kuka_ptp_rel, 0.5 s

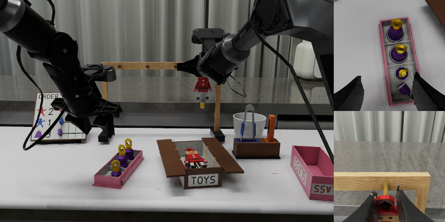R joints 21 124 -92 40 -27 -34, 612 -132 228, 99 5 -11, 6 -100 2, 19. L joints -28 96 -57 8 24 -15, 360 109 115, 50 -18 -85, -34 -94 0, 50. Camera -271 -71 323, 97 5 -25, 5 -100 0

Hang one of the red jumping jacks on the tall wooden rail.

R: PTP_REL {A1 -0.18, A2 -0.12, A3 0.42, A4 -1.24, A5 0.12, A6 0.92}
R: GRIP(9.6)
L: GRIP(50.3)
